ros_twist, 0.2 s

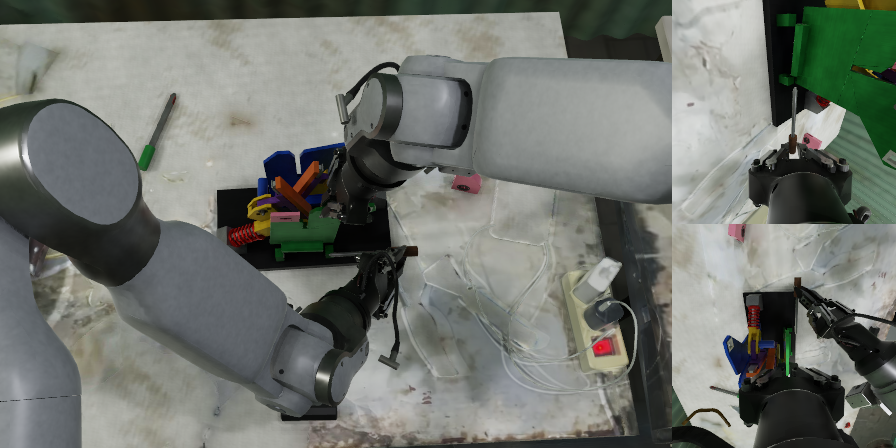R 450 -7 163, 6 35 -94, -100 0 -6, 5. L 426 -115 56, 62 -50 -61, 71 1 71, 14. Camera 119 -7 996, 35 -2 -94, -5 -100 0

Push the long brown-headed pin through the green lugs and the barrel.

right_twist: {linear: {x: 0.001, y: 0.000, z: -0.007}, angular: {x: -0.09, y: 0.02, z: 0.00}}
right_gripper: {position: 0.000}
left_twist: {linear: {x: 0.000, y: 0.000, z: 0.000}, angular: {x: 0.00, y: 0.00, z: 0.00}}
left_gripper: {position: 0.000}
